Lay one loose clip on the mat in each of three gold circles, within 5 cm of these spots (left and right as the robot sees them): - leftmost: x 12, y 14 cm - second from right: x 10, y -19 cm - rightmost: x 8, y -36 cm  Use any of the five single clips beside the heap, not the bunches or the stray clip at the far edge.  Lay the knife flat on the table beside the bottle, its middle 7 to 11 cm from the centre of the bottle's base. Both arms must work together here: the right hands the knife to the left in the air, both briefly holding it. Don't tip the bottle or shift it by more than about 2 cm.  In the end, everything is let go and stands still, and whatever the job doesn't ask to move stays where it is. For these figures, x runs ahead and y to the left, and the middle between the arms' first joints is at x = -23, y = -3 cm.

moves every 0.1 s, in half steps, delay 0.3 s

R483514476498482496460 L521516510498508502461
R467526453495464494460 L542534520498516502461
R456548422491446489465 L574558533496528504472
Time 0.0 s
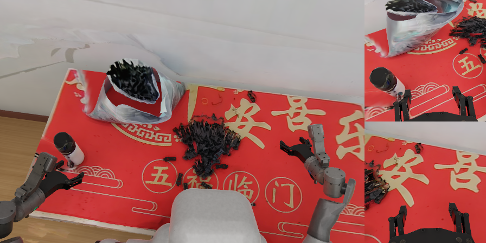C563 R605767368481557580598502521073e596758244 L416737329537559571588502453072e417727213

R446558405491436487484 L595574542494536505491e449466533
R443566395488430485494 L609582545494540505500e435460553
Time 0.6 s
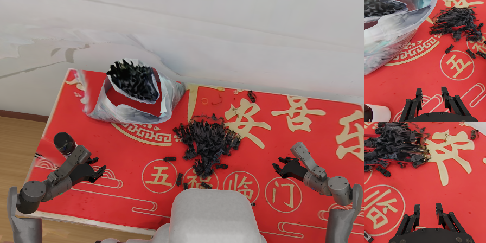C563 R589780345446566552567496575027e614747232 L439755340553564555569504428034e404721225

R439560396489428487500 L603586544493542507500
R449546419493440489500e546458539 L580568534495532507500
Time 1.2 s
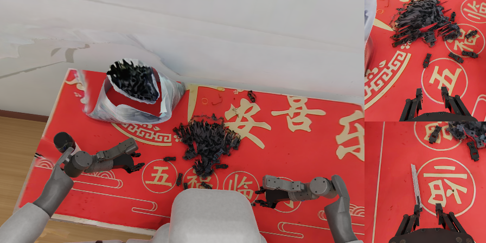C563 R572795319434575506508499600027e630733237 L465777351565570529539502408034e391710261

Re528462515 L619560558496538502500e591600621
R504502498 L583536546498524500500
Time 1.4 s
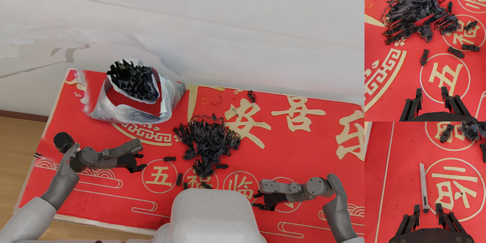C563 R570796315435576500500500600027e632730239 L470786354565573521529501404034e397721269

L531518525500510500500
Re507492507 L511506507
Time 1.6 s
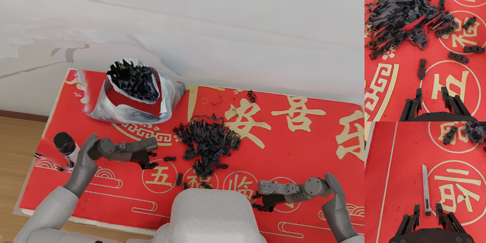C563 R571797316436576501501500600027e634728240 L484793359566574509514499401034e405732280

Re507492507
hold
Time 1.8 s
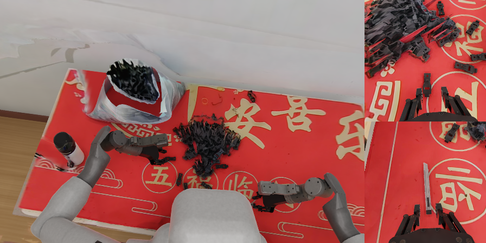C563 R570797315436577500501500600027e635726241 L488795362567574506509499400034e409735285

hold
hold
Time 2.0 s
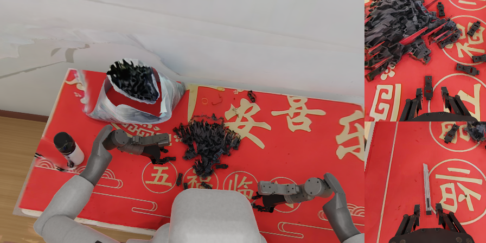C563 R571797315436577500501500600027e636726241 L488795362567574506509499400034e410735286

hold
hold
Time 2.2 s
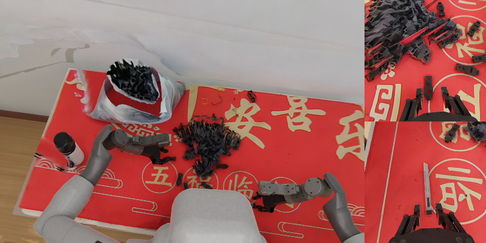C563 R570797316436577501500500600027e636726241 L488795362567574506509499400034e410735286

hold
R492512503 L509514505500506500500
R484526502 L519528508500514500500
R484536502e498508518 L521538506500512500500
R490540501e502502520 L515542507500506500500
R500532500 L506534503
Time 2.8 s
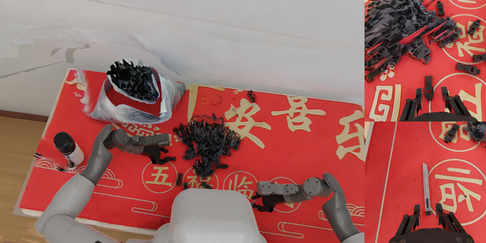C563 R569799316436577501500499600027e635726242 L489798362567574503505499400034e412736288

R502522500 L502522502e499492512
R500514500 L500510502500500500467e493486511
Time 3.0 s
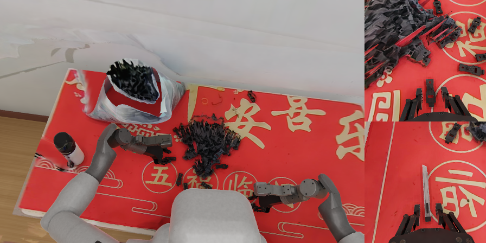C563 R568803316435576501500499600027e635727243 L490802363567574501502499400034e414738289

R500512500 L498506500500502502467
R500508500e505492512 L500500502500500502479
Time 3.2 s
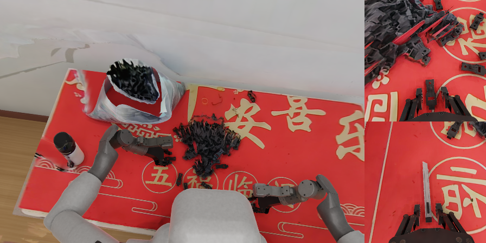C563 R568805316436577500500499600027e635727244 L491804363568574501502499400034e414738290

R500504500e507492511 L500500502500500502485
R506504497 L500500502500500500485
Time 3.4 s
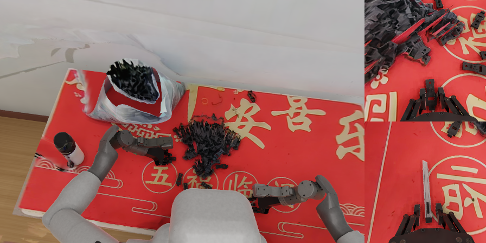C563 R568806316435576501500499600027e635728244 L491805363567574500502499400017e414737291

R504504498 L502500500502500500485
R504504498
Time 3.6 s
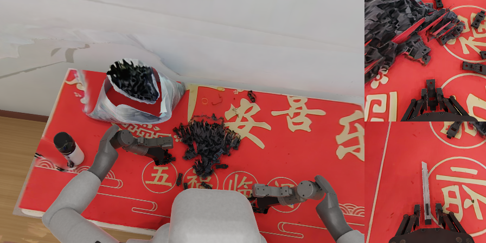C563 R567806316435576501500499600027e635727245 L491805363567575500502499400017e414737291

R504504498
R504504498
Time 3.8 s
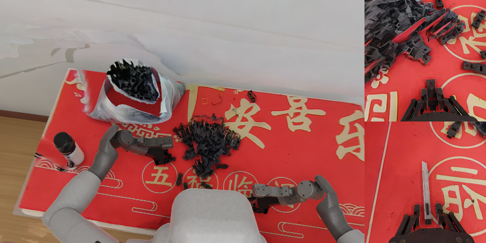C563 R567806316435576501500499600027e635727245 L491805363567574501502499400017e414737291

R504504498
R504504500
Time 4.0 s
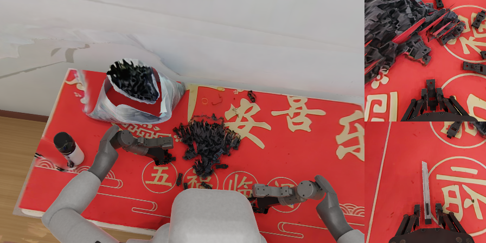C563 R567806316435576501500499600027e635727245 L491805363567574501502500400017e414737291

R504504500
R502504500498498500489 L500478500
R502504500498498500489 L498456500
R502506502500500498485 L485444469500504500490
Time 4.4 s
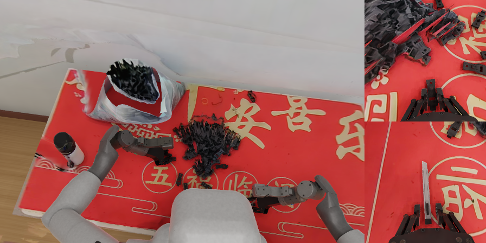C563 R567806316435576501500499600027e635727245 L491805363567574501502500400017e414736291

R502506502500502498490 L471446439500506500490
R502504502500502500486e507488507 L461482412500508500490
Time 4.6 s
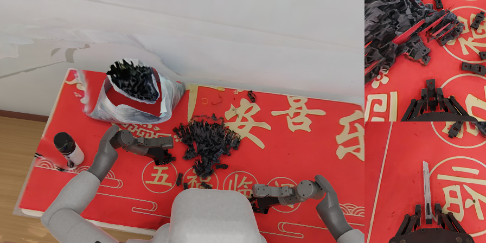C563 R568806316435576499499500600018e635727245 L491802363566575501502499400017e412735290

R500502502500502500490e509486507 L458512402500510500490
R502480500500500498491 L473544432498506500490
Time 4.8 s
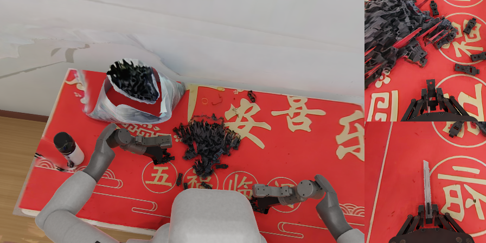C563 R568806316435576500499500600011e636727246 L487795355567574500500500400017e406731285

R502458500500500498491 L489558471
R477432512 L499546492
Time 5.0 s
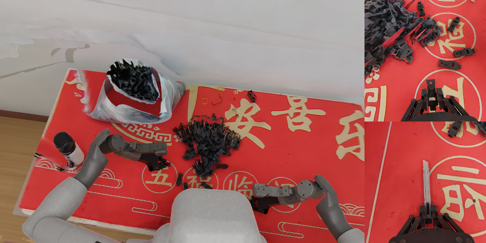C563 R568806316435576500500500600010e636726246 L484796348567574498497500400017e403729281

R454420523500502502491 L500530496
R424422544502504504491 L500510500500500500518
